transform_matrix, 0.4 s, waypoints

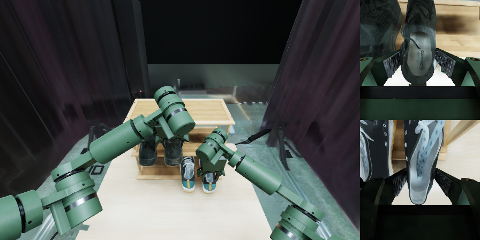R 587 -150 62, 19 -3 -98, 1 -100 3, 60. L 618 29 268, 44 -2 -90, 3 -100 3, 65. Base. Camera 107 -2 750, 83 0 -56, 0 -100 0
right matrix: 0.982 0.013 0.186 0.587 0.019 -0.999 -0.031 -0.150 0.186 0.034 -0.982 0.062; gripper: 0.060
left matrix: 0.898 0.029 0.440 0.618 0.040 -0.999 -0.017 0.029 0.439 0.033 -0.898 0.268; gripper: 0.065
base: 0.000 0.000 0.000

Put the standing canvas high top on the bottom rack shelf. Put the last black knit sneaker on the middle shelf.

right matrix: 0.982 0.022 0.187 0.580 0.028 -0.999 -0.029 -0.149 0.186 0.034 -0.982 0.070; gripper: 0.075
left matrix: 0.897 0.034 0.441 0.611 0.044 -0.999 -0.014 0.030 0.440 0.032 -0.897 0.274; gripper: 0.080
base: 0.000 0.000 0.001
